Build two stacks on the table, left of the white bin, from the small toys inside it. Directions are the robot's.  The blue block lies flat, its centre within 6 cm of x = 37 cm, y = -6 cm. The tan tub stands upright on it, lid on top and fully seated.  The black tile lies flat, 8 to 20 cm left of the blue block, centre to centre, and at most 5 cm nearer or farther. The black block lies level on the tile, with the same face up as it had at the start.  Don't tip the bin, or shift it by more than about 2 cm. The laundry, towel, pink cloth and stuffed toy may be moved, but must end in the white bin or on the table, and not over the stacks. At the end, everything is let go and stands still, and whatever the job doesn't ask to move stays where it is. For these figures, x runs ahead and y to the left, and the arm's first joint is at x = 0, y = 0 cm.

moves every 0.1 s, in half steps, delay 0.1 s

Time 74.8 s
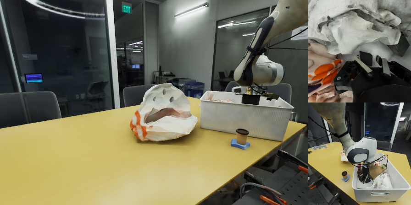C515 R621585430499600498518498402064e620432357

R503514505
R502510504
R502506504
hold
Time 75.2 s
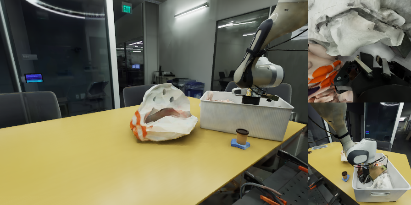C515 R621587430499600499518499402064e620433358

R500498504
R498496505
R497496504
R499498503
hold
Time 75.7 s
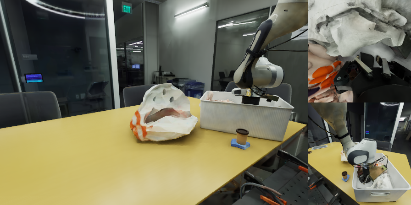C515 R621587431499600499519500402064e619433358

hold
hold
R500498500500502500460
R499498498499502498460
R499498498499502498460
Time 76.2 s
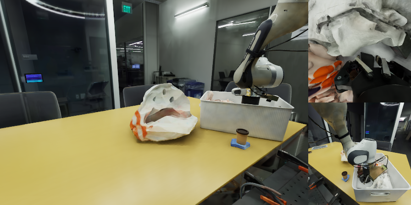C515 R621587431499600500518500402056e619433358

R499498498499502498460
R500500496499502498460
R500500496499502498460
R504466494499502498460
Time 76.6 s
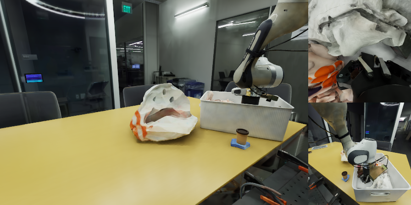C515 R621587431499600500518500402046e620433358

R505430493
R507386492
R507352492499502498490
R506330488500506500490
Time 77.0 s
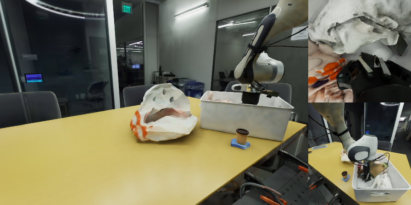C515 R621579432500600499517500401046e621430353

R505322487500508500490
R502322481500508500490
R500326478499508498490
R478346459499510498490
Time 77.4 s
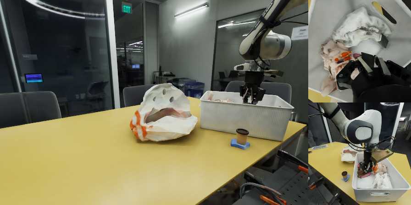C515 R621555432498600500513500401046e625422335

R456362441498512496490
R439408429500510496490
R431448422500508496490
R433480417500506496490
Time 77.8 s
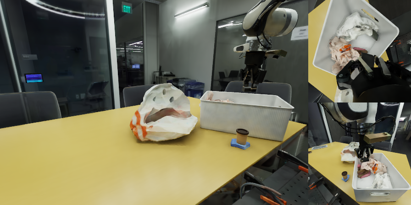C515 R614535426498600500507500400046e629420319

R458498431500504496490
R461506432500504496490
R457510434500506496490
R447514428500506496490
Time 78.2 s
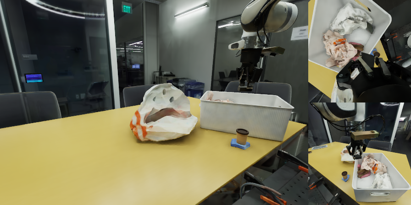C515 R604534417498600499504499400046e630419312

R456510441
R453514440
R451520439504504498490
R444526434504506500490
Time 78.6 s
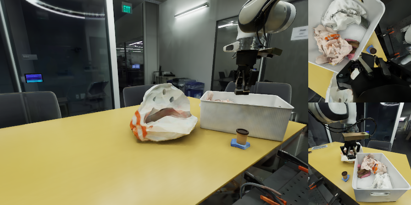C515 R596537409500600497502497400046e630420309

R452522447505506502490
R451528448505506502490
R450536446506508504490
R443544441504508505490
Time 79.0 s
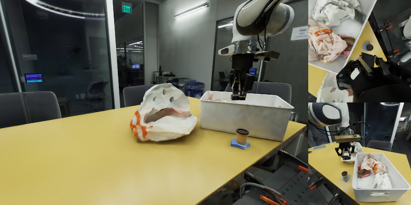C515 R589541401501600497500497400046e630420306

R454536451504506505490
R457542452504506503490
R456550455504508503490
R452560450504508503490
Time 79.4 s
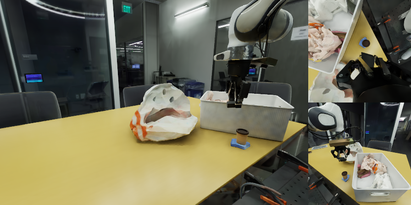C515 R581546394501600498497498400046e629420306

R459554460504506503490
R461562461504506503490
R462570463502506504490
R460580459501508502490
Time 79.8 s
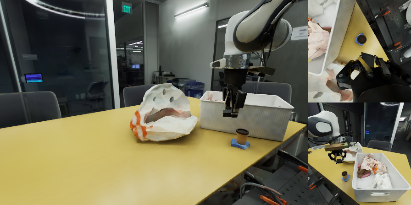C515 R576554388501600499494499400046e627420308

R468566466501506502490
R469572468501506502490
R470578470501506502490
R469586468501506502490
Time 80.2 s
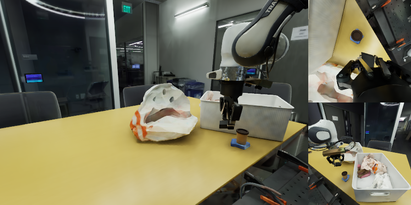C515 R571564382501600499491499400046e622420315

R475574472
R481572478501504502490
R486564485
R490560489
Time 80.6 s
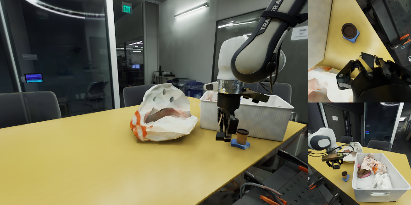C515 R568574379500600499488499401046e616421324

R490552489
R492540493
R494534496
R496528502
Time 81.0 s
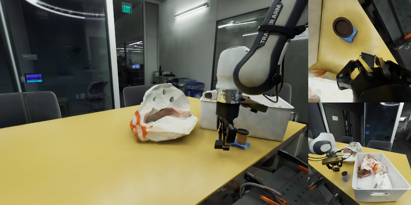C515 R567581377500600499487499401046e611423331

R498526505
R499524507
R497526508
R497526508
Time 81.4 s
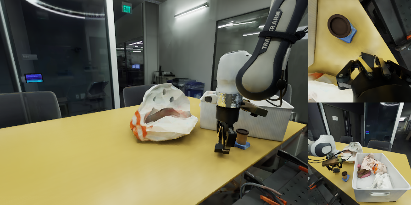C515 R567584376500600499487499401046e610424335

R495522507
R494516505
R493510503
R493506503
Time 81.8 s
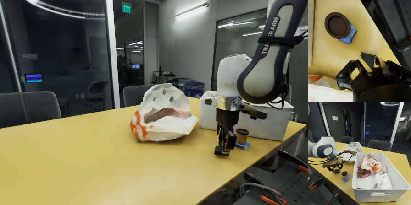C515 R567586376500600499487499401046e608425338

R494504505
R495502504
hold
hold
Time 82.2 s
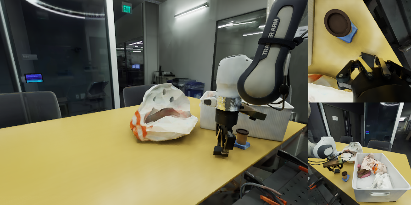C515 R566587377500600499488499401046e608425339

hold
hold
hold
R502500499500500500520
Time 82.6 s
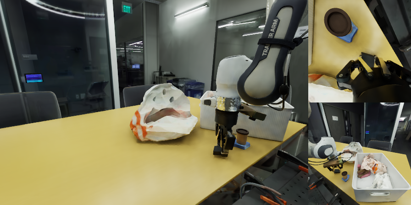C515 R566587377499600500488500401046e607426339

R502500499500500500520
R502500499500500500520
R502500499500500500513
R502452499497496499500
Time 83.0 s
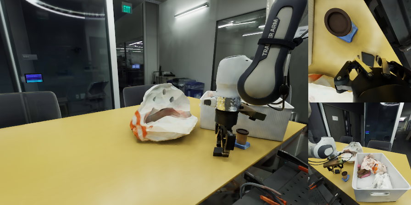C515 R566587377499600500488500401064e608425338

R502406499497492499500
R513362500495486498500
R528332502496482497500
R555330503494474496490
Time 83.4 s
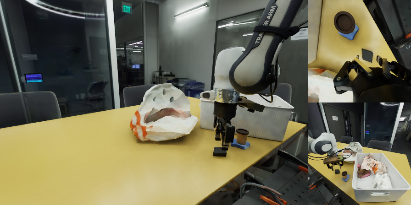C515 R565578378500600497491497400066e612423329

R573340500492468497490
R598362501487460500493
R613382503482456500500
R613408503482458500500
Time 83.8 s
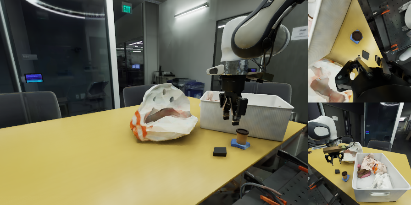C515 R575556381503600495507494400056e626420308

R606426504484460499500
R600440505486462498500
R571458499488472499500
R570458502488474499500
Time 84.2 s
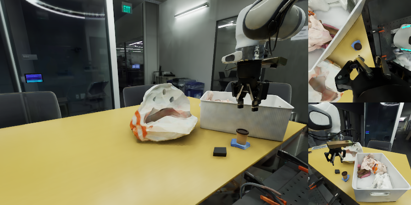C515 R590546384505599489525488404056e633421298

R574456502488470497500
R585450506486468498500
R568456503488474499500
R569456509488474499500
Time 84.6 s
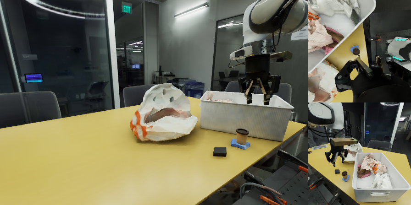C515 R600541386508599486537484408056e635422296

R572458516487470500500
R580456524484466499500
R582458536484464499500
R578464547482462500500
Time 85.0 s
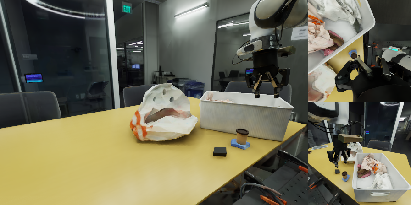C515 R612535391511598483551480416056e636422297

R572472552481462498500
R565482562480464496500
R560490569479464497500
R558494574479464497500
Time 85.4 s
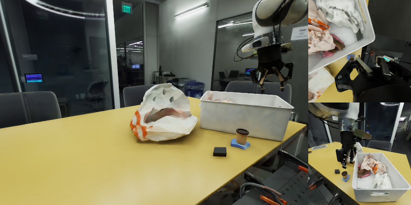C515 R621533399515597482563477426056e636421302

R541496553481472498500
R537516549481474498500
R536532547481474498500
R533536542484476499500
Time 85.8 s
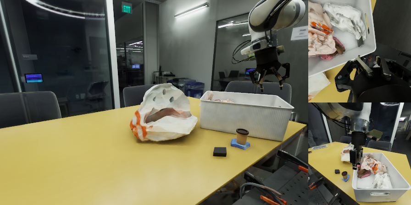C515 R628534409519596479571471436056e632420314

R528558531489482501500
R520574519492488502500
R514588506495492503500
R509568500495494503500
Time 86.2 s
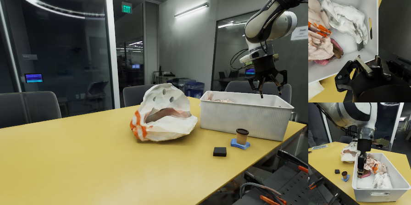C515 R632543413522594476575467442056e629420324

R507572492497494504500
R507578488497494504500
R507584483498496505500
R507570481498496505500
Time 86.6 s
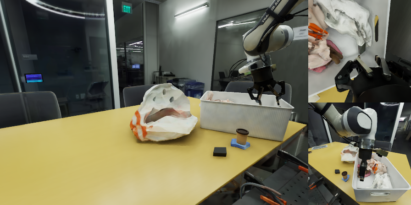C515 R633554414523594475575467443056e626421332

R506562484498496505500
R505552487
R505546487
R505542487
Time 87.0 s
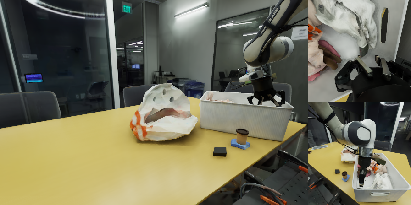C515 R634564412523594475576467444056e625423338

R505536487
R503530488
R501524488
R501522488
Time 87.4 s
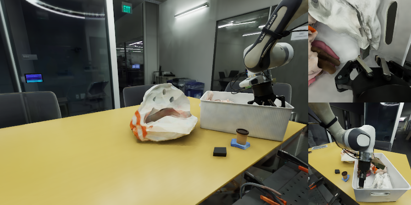C515 R634569412523594475576467444056e623424341

R501520488
R503520488
R501516488
R501510488
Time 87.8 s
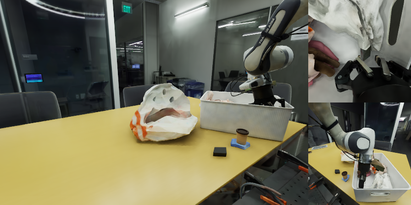C515 R635572411523594475576467444056e623425343

R499506489
R500502491
R500502491
R500502491
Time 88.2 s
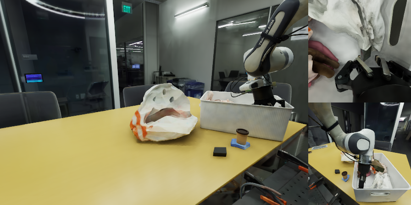C515 R635572411523594475576467444056e623425344

R497500490
R496500491
R493498495
R490496498
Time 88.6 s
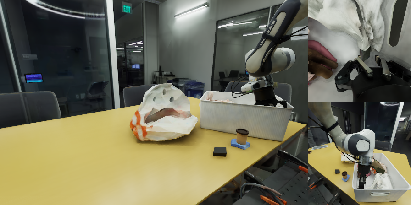C515 R636573410523594475577467445056e623425344

R490494498
R493494499
R495496498
R498498496
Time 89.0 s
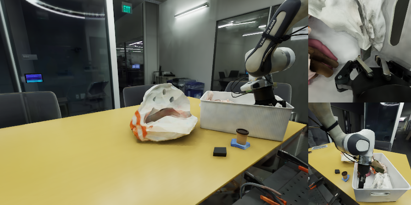C515 R635573410522594475577468445056e623425343

hold
hold
hold
hold
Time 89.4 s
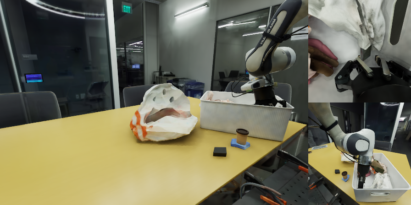C515 R635573410521595475577468445056e623425343

hold
R503504501
R504510500
R504512500
R504518500
R505524502
R504524503
R504528505
